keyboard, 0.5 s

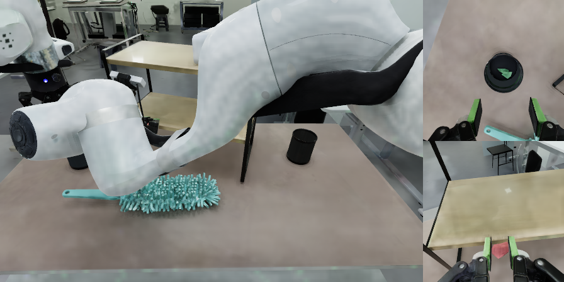R -161 347 550, 30 46 84, 94 0 -34, 26. L -410 351 566, -11 98 19, 86 0 51, 65. Camera 674, 1 60 80, 100 -2 0

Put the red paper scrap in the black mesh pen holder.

R> d47 s36 k5 q1 j2 x25
